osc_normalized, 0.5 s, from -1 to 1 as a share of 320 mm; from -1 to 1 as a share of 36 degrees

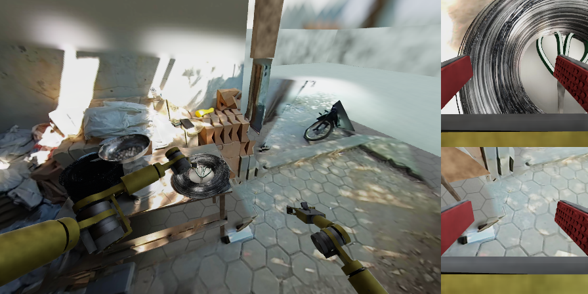R 562 -432 -29, 74 -3 -68, -1 -100 4, 83. L 759 227 99, 58 6 -81, 8 -100 -1, 83. Base. Camera 58 3 773, 81 0 -59, 0 -100 -1

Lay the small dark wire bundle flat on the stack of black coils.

[0.000, 0.000, 0.000, 0.000, 0.000, 0.000, -1.00, 0.033, 0.085, 0.020, -0.007, 0.003, 0.092, -1.00, 0.000, 0.000, 0.000]
